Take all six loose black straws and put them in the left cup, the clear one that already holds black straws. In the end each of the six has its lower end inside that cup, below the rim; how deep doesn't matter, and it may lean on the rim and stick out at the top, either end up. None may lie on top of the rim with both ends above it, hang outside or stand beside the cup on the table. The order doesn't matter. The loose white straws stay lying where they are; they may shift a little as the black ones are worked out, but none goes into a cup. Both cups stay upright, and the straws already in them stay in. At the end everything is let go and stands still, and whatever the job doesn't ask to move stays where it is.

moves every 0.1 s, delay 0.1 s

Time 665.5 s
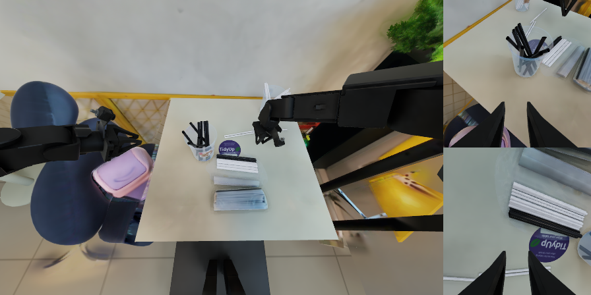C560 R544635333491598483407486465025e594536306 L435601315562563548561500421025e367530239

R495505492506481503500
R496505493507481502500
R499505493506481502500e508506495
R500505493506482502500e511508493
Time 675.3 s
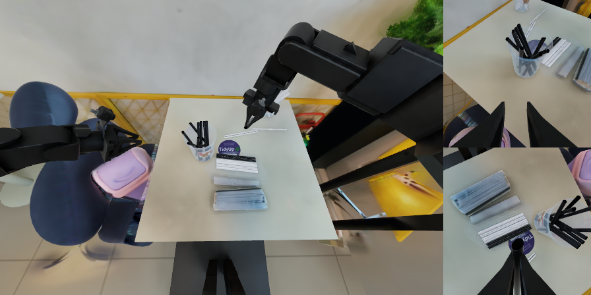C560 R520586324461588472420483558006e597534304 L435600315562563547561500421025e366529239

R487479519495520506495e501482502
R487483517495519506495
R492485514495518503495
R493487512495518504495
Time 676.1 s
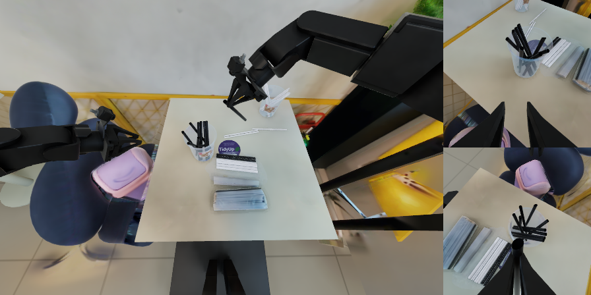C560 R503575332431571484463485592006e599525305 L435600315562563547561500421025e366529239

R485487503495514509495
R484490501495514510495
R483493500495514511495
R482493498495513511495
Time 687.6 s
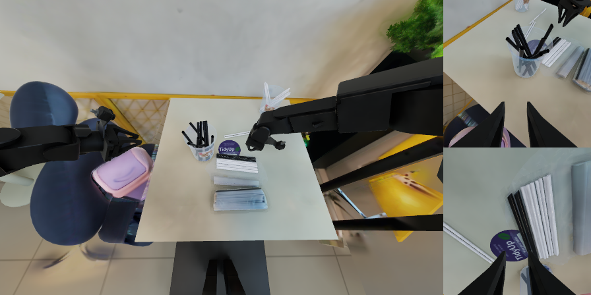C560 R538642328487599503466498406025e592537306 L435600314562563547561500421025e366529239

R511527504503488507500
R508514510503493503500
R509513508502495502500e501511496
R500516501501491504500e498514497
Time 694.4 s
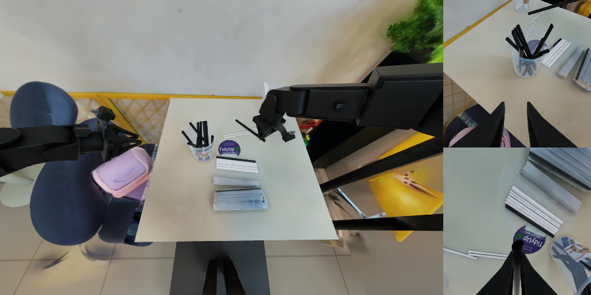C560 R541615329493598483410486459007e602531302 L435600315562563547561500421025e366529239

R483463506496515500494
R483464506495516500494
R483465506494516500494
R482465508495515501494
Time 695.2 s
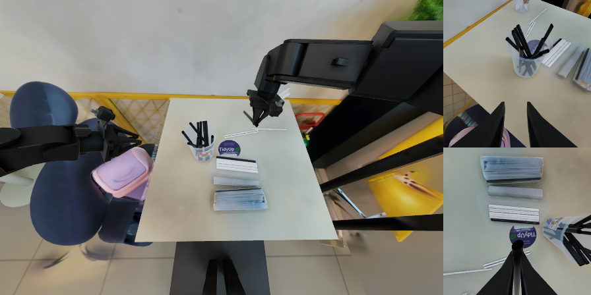C560 R529593330483592465402486512007e593522307 L435600315562563547561500421025e366529239

R482473510492517503494
R479472510492516504494
R479472510492516505494e489490504
R479474510492517506494e490491504
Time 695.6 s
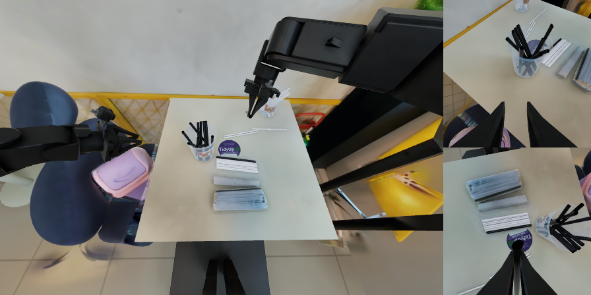C560 R522586330471585456407486534007e590522309 L435600315562563547561500421025e366529239

R482474514493517504494
R479475512492516506494
R476479510491516508494
R475484506490516509494
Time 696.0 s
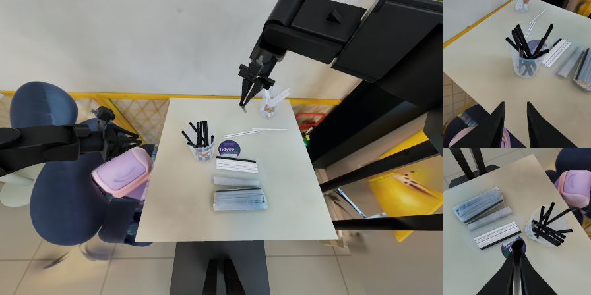C560 R515577333457578455418486555007e586522310 L435600315562563547561500421025e366529239

R476487505489516509494
R476485506489515510494e495499502
R481485515492516507494
R483483516491517508494
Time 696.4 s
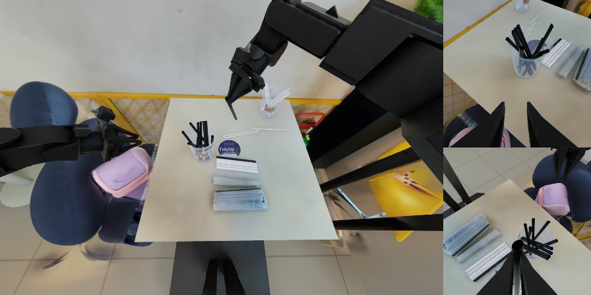C560 R505573333440565454432489573007e584527311 L435600315562563547561500421025e366529239

R479485514491516510494
R480495510490515509494e498487501
R483499507489514506494e498483502
R488496507493512504494
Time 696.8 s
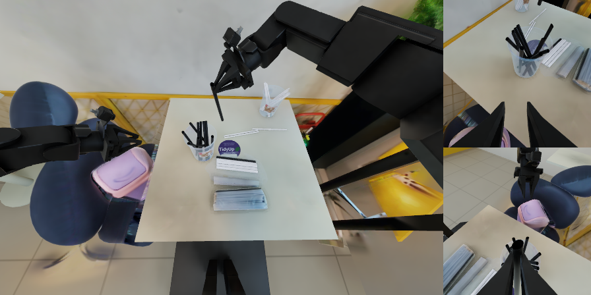C560 R493569336422547459451494587007e583527311 L435600315562563547561500421025e366529239

R490491508495511506494
R494494504495508504494
R499498501498504502494
R498498500498503502494
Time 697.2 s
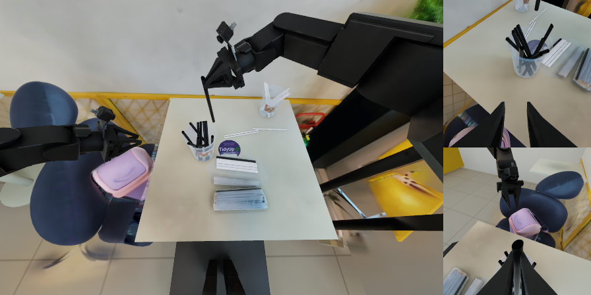C560 R488566339413538467463496593007e582526311 L435600315562563547561500421025e366529239

R497497501497504503494
R497498500496504504494
R498500499496504503494
R498500499497504503494
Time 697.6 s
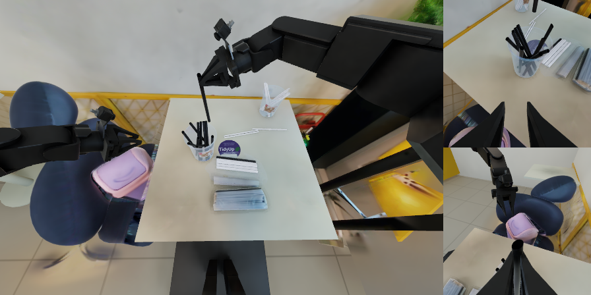C560 R485565340410533471469498595007e582527311 L435600315562563547561500421025e366529239

R498498500497504503494
R500498499497502503494
R503500499
R503501500
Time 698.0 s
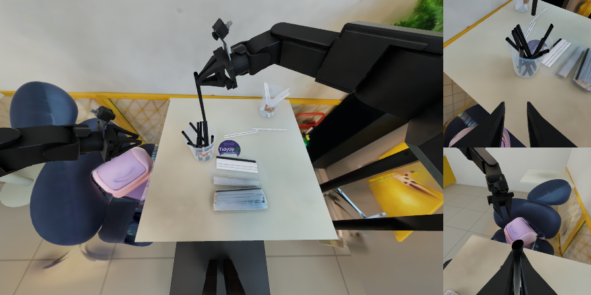C560 R483564339409530472471500596007e583528311 L435600315562563547561500421025e366529239

R503500501
R503500500
R503500500
R503500501
R503499500
R501499500
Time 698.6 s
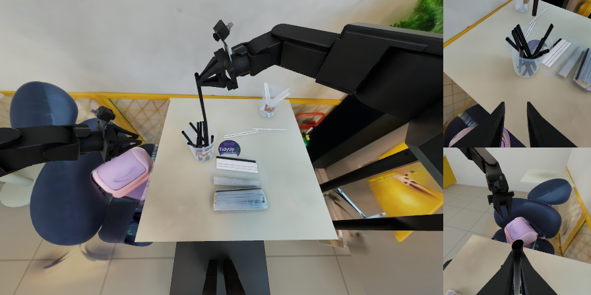C560 R484565340408530473472500596007e583528311 L435600315562563547561500421025e366529239

hold
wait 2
R499512499
R499525498500501499494
R499536498
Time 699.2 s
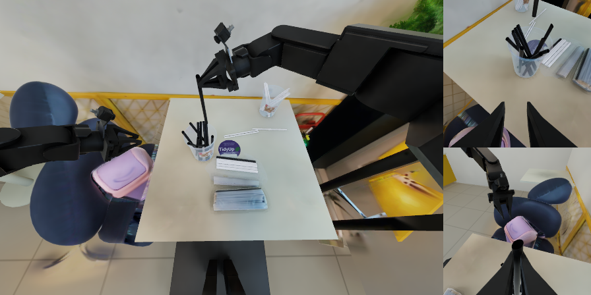C560 R485569339409531473472500596007e583530311 L435600315562563547561500421025e366529239

R500537499
R500531504
R498531505
R495532503
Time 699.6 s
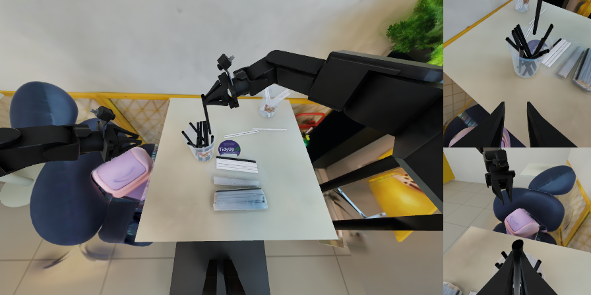C560 R487584339409532473472500596007e582539309 L435600315562563547561500421025e366529239

R496531503
R497533503e487524497
R498532504e486522497
R496529504
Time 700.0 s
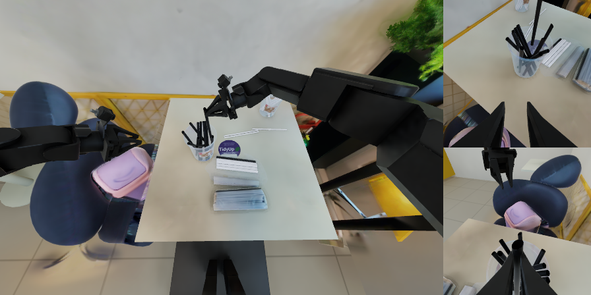C560 R487597339409531473472500596007e578546309 L435600315562563547561500421025e366529239

R496519503
R497514504
R497515503
R497518502
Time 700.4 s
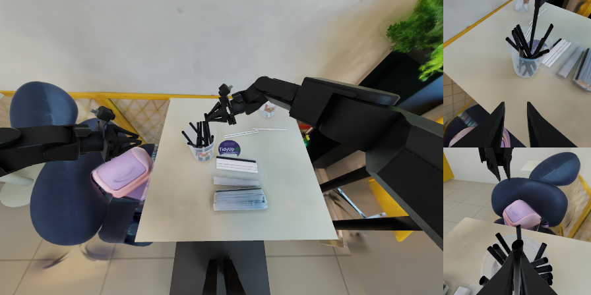C560 R487604340408530474473500596007e575550308 L435600315562563547561500421025e366529239

R497518499
R497515499
R498512500
R497511500
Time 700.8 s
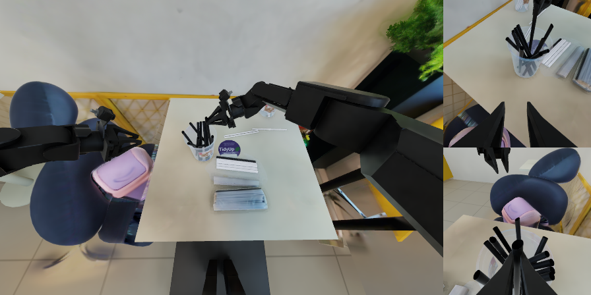C560 R488608340408530474473500596007e572552308 L435600315562563547561500421025e366529239

R497511500
R497511499
R497510499
R497507499
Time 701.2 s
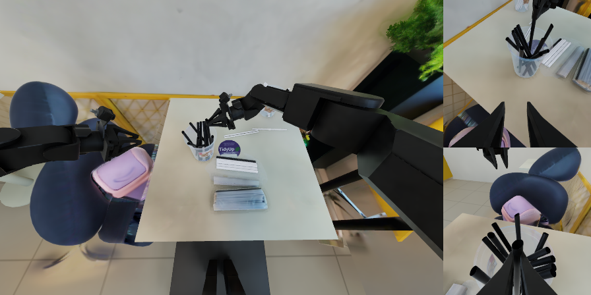C560 R488611340408530474473500596007e571552308 L435600315562563547561500421025e366529239

R496505500
R496503499
R496503499
R496502499
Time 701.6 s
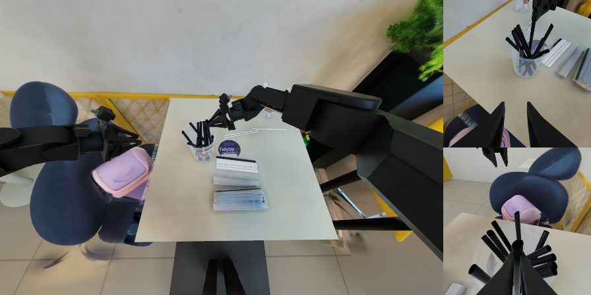C560 R488611340408530474473501596007e570552308 L435600315562563547561500421025e366529239

R496502499
R497502499
hold
hold
hold
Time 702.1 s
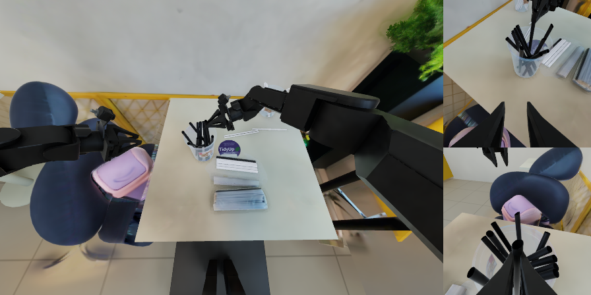C560 R487612340408530474473501596007e570553308 L435600315562563547561500421025e366529239

hold
hold
R500500500500500500514
R500500500500500500511
R500500500500500500509
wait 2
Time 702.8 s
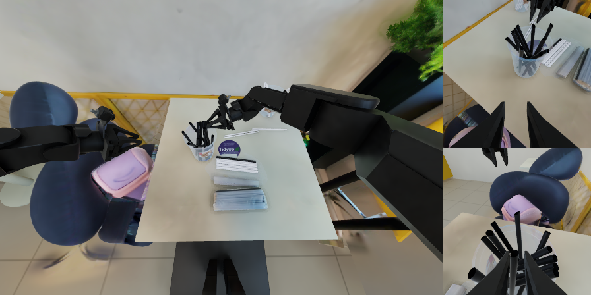C560 R487612340408530474473501596017e570553308 L435600315562563547561500421025e366529239

hold
R505489502
R509478503
R516470503505494500500
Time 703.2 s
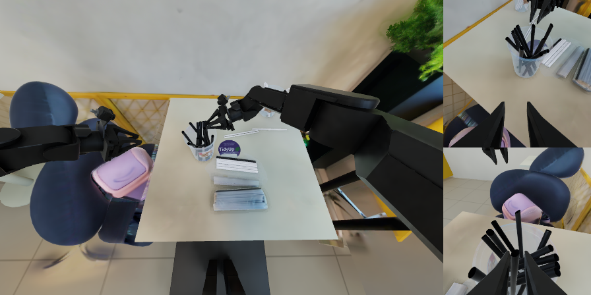C560 R487611338409531472472503596017e571550309 L435600315562563547561500421025e366529239

R524467508511489499500
R522474509513486498509
R517486502513484497509
R513498497512484495506
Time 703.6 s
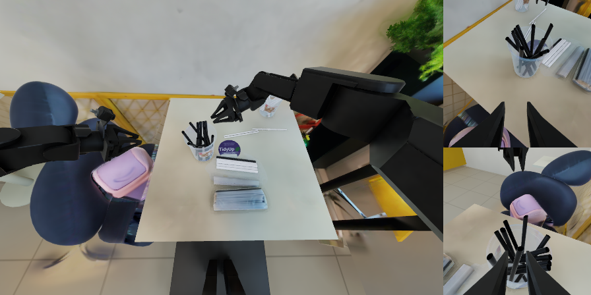C560 R495603340416538462455490589025e573542311 L435600315562563547561500421025e366529239

R512500495511483495500
R509496497512483496500
R507495498513483497500
R509496496512483497500
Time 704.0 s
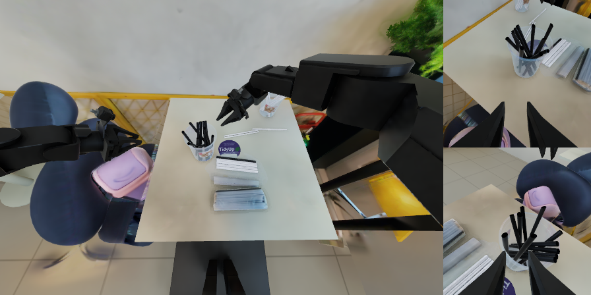C560 R501606338430551450433479571025e570535313 L435600315562563547561500421025e366529239

R510498496511483496500
R510497496511483496500
R509497497512483496500
R510497497512482496500
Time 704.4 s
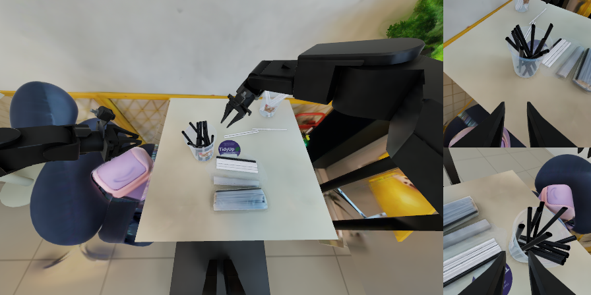C560 R506608336446563445418473550025e568530314 L435600315562563547561500421025e366529239

R510497496511483496500
R510497496511483496500
R510497496512482497500
R511498497512483497500
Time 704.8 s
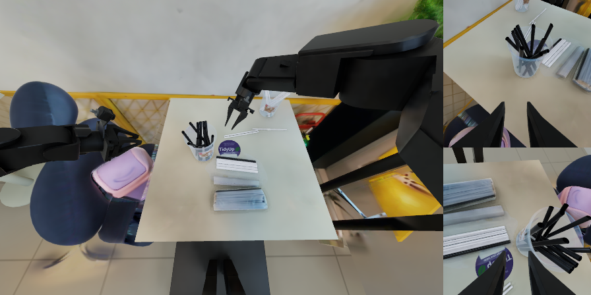C560 R510609334463574444407472524025e567526315 L435600315562563547561500421025e366529239

R513498497511484496500
R514499497511483496500
R515499497511483497500
R515499498511484497500e513492498
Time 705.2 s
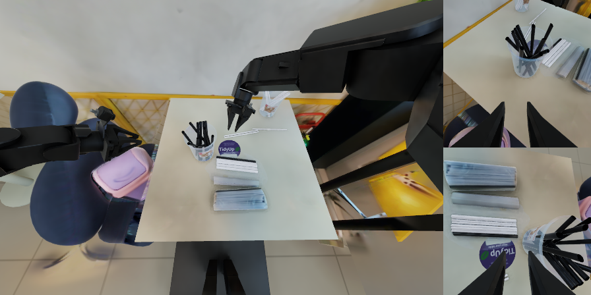C560 R515611333481585450403476496025e568522315 L435600315562563547561500421025e366529239

R517500498512484497500e516495498
R513500496510485500500
R512501494510484500500
R513501496511484499500
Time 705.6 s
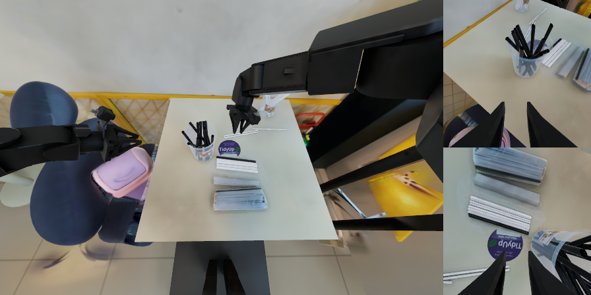C560 R519614331493592461407480470025e572521314 L435600315562563547561500421025e366529239

R517502497511484498500e518498497
R518504497511484499500e521503496
R513507493509485502500
R513511491508483501500
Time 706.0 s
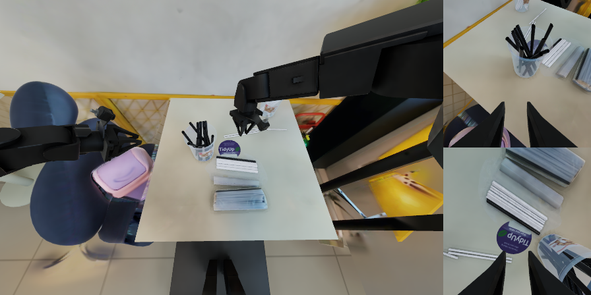C560 R525616332501597476415489449025e576521313 L435600315562563547561500421025e366529239

R514513490508483501500
R518515493509484501500e526515493
R520516492508484502500e531520491
R514523487504486507500
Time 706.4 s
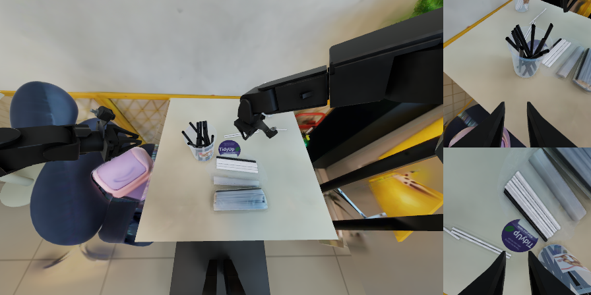C560 R531624330504600492433497426025e582525311 L435600314562563547561500421025e366529239

R513523490506484506500
R517525494506485506500e525522488
R521531491504485507500e530529484
R519536490502487509500
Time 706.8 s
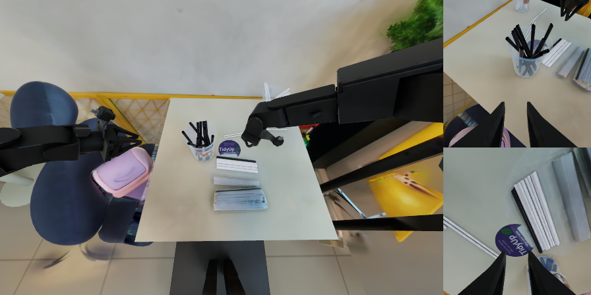C560 R534634326496600499453497412025e589531308 L435600314562563547561500421025e366529239

R518531499505486507500
R517528505506487507500e515521488
R519531502503488506500e515525487
R515525499500496505500
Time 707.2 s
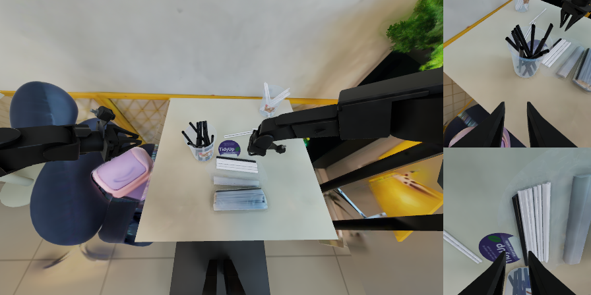C560 R538647324483598502477498403025e594540304 L435600314562563547561500421025e366529239

R509515508503496503500
R504510512504494505500
R505514509502495504500
R505515504501495502500
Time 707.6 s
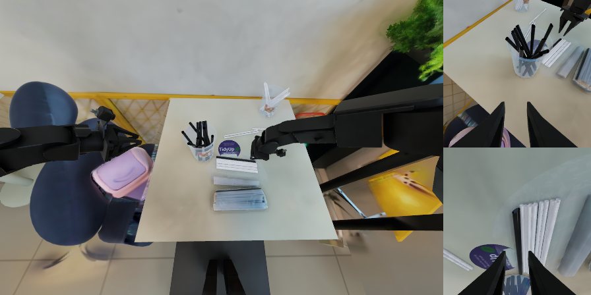C560 R540652326476597504484500401025e595545302 L435600315562563547561500421025e366529239

R502512501501496501500
R501509502
R502508502
R501509501
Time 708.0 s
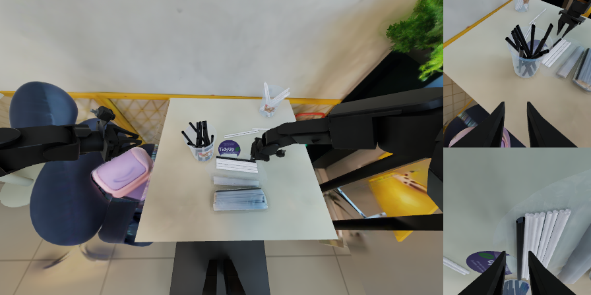C560 R541656326474597504488500401025e593548302 L435600315562563547561500421025e366529239

R500509500
R501509501
R501507501
R501504501
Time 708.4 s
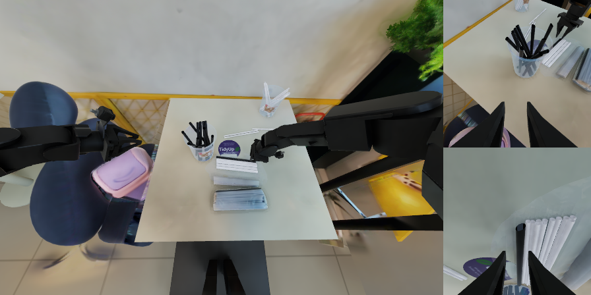C560 R541659326475597503488500401025e592549302 L435600315562563547561500421025e366529239

hold
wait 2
R500502499500500500491
R500503496500500500491
R500505496500500500494
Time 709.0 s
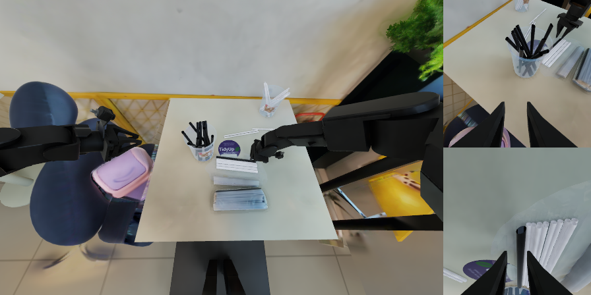C560 R541659326475597504488501401016e592550302 L435600315562563547561500421025e366529239

R500506496
R500504498
hold
hold
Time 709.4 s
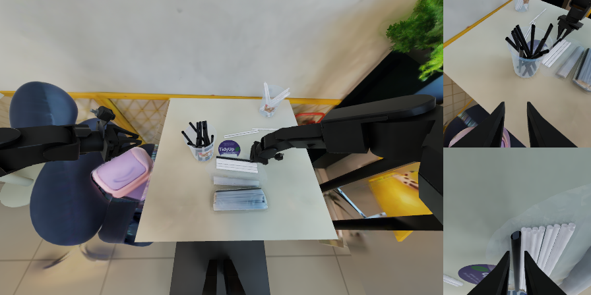C560 R541661325475597503488500401016e591551302 L435600315562563547561500421025e366529239

hold
R500500502
R500501502
R500500502
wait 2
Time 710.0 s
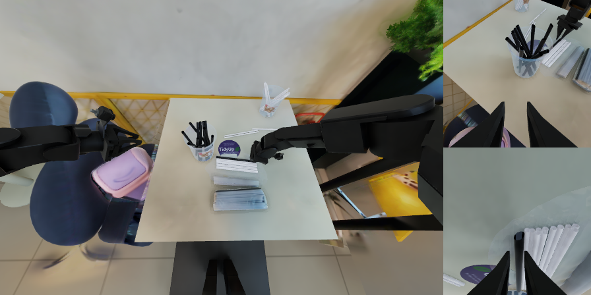C560 R541661326474597504488501401016e591551302 L435600315562563547561500421025e366529239

hold
R500502500
R500505501
R500506501
R500507501
R501507500
R501507501
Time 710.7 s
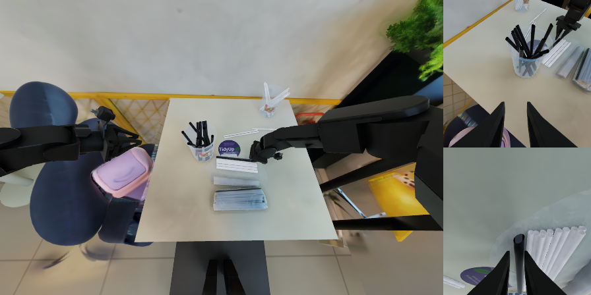C560 R541663327474597504488501401016e590552302 L435600315562563547561500421025e366529239

R502505500
R501503499
R500502498
R500501498
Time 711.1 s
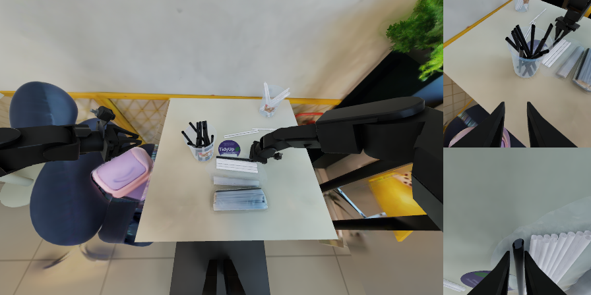C560 R541664327475597504488501401016e589553302 L435600315562563547561500421025e366529239

R500501498
R500501498
R500501498
hold
R500501499499499500484
R500501499499499500484
R501501501500500500494
R501501502501500500494
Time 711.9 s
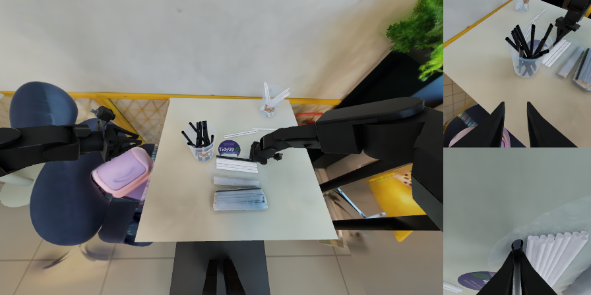C560 R541664326474597503488500401007e589553302 L435600315562563547561500421025e366529239

R500501502500500500494
R507491498
R514482497
R517465494498505499494
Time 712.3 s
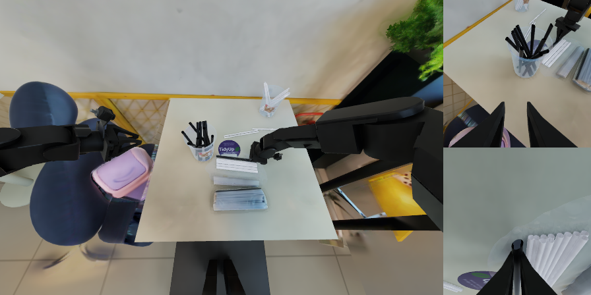C560 R542661324475597501488498401007e593549302 L435600314562563547561500421025e366529239

R521453501498511498494
R506451505497514499494
R492457506496516499494
R485461506496516499494
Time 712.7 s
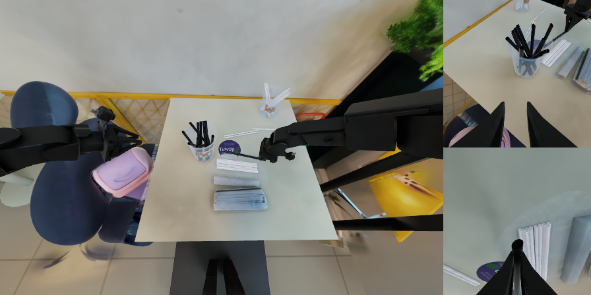C560 R549649323483598500468494405007e601543300 L435600315562563547561500420025e366529239

R485461506496516500494e513490495
R488460509496516499494e513490495
R491461509496518499494
R491463507496517499494
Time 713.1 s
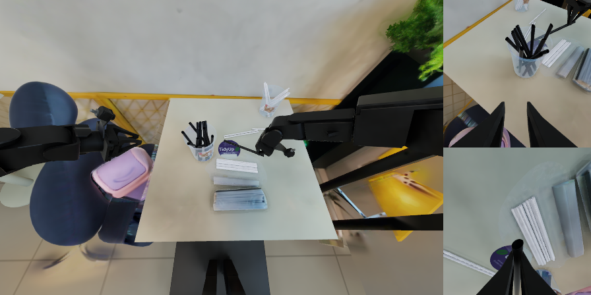C560 R544638323488599494445488417007e604540299 L435600315562563547561500421025e366529239

R489460509497517499494
R491460510497517498494
R490460509496516499494
R488460509497516499494
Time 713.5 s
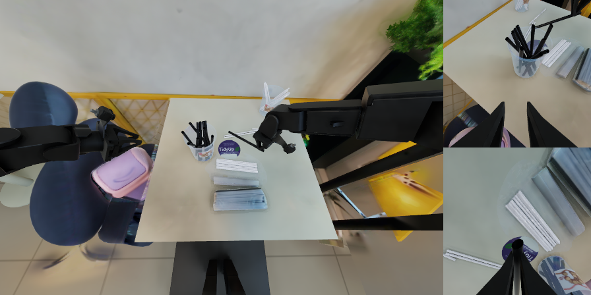C560 R542626324491599488425486436007e604536300 L435600315562563547561500421025e366529239

R488460509497516499494
R485460508496515499494
R483461508496515499494
R482462509497515500494
